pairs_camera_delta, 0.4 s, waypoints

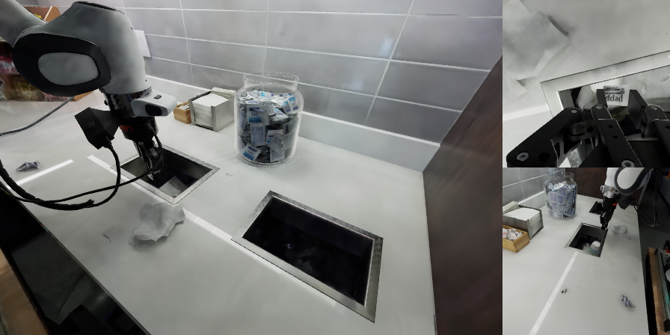R -257 13 540, -3 80 60, -67 -46 58, 28. Camera 399, 3 -80 -60

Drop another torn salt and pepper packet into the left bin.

position x=-6 y=-19 z=+37 rotation rx=-0.2 ry=-0.2 rz=+0.1 grip=-28
